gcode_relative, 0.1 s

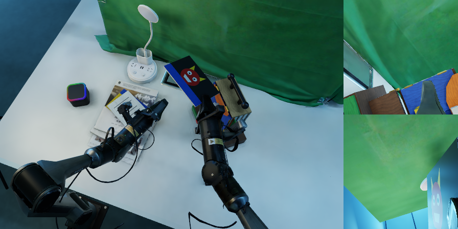R 410 16 329, 91 42 -7, -20 30 -93, 4. L 397 156 229, 94 -35 -6, -11 -47 87, 35. Camera 31 -19 1020, 39 15 -91, 35 -94 0

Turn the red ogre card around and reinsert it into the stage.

T1 G91 G1 X2.7 Y12.0 Z-8.0 A-1.0 B-0.7 C-0.1 S0.0
T2 G91 G1 X-1.1 Y4.3 Z1.6 A-2.1 B0.6 C1.4 S35.7
